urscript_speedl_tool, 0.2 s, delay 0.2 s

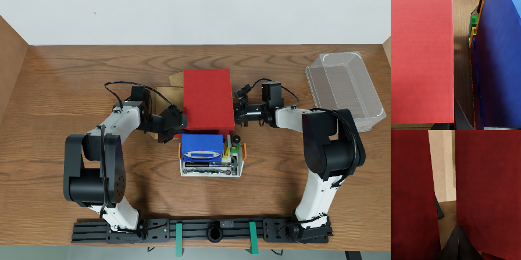R 84 740 352, -98 22 3, 22 98 0, 0. L -46 726 287, 84 55 2, 2 0 -100, 2. Camera 820, -2 93 37, 100 2 0

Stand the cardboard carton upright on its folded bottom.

speedl(in_tool([0.012, 0.035, -0.017, -0.07, 0.10, 0.04]), a=5) # right
rq_move(255) # right
speedl(in_tool([-0.021, -0.008, -0.011, 0.03, -0.10, -0.08]), a=5) # left
rq_move(255) # left
